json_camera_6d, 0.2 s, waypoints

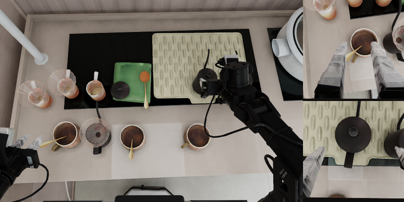R 220 -73 752, -4 -41 91, 100 -3 4, 101. L -333 104 624, 6 -50 86, 100 9 -1, 33. Camera 853, 1 -30 -95
{"right": {"position": [0.220, -0.073, 0.752], "rotation": [-0.009, -0.911, -0.412, 0.999, -0.026, 0.037], "gripper": 0.101}, "left": {"position": [-0.333, 0.104, 0.624], "rotation": [0.075, -0.860, -0.504, 0.996, 0.094, -0.012], "gripper": 0.033}}

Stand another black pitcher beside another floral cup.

{"right": {"position": [0.215, -0.078, 0.756], "rotation": [-0.010, -0.914, -0.406, 0.999, -0.027, 0.034], "gripper": 0.101}, "left": {"position": [-0.333, 0.104, 0.624], "rotation": [0.075, -0.860, -0.504, 0.996, 0.094, -0.012], "gripper": 0.034}}
